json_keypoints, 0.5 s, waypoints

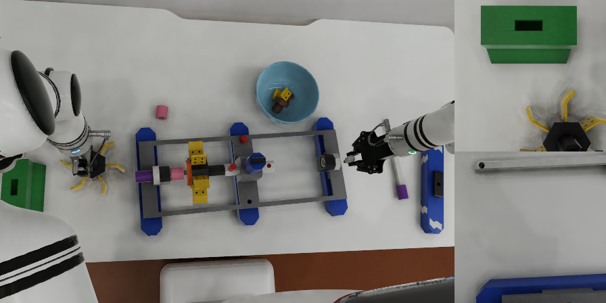R 321 -225 106, -1 16 -99, -100 -8 0, 15. L 326 330 113, 0 2 -100, 100 0 0, 36. Camera 153 197 892, 23 -17 -96, -5 -98 17
{"right": {"points": [321.7, -245.0, 224.8, 338.2, -223.7, 106.5, 303.0, -226.7, 106.4]}, "left": {"points": [325.8, 328.4, 232.6, 353.5, 330.4, 112.6, 297.8, 330.5, 112.6]}}

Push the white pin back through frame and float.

{"right": {"points": [324.5, -240.1, 208.4, 337.4, -219.6, 90.0, 308.7, -221.5, 90.0]}, "left": {"points": [325.8, 328.3, 232.5, 353.4, 330.3, 112.5, 297.8, 330.4, 112.6]}}
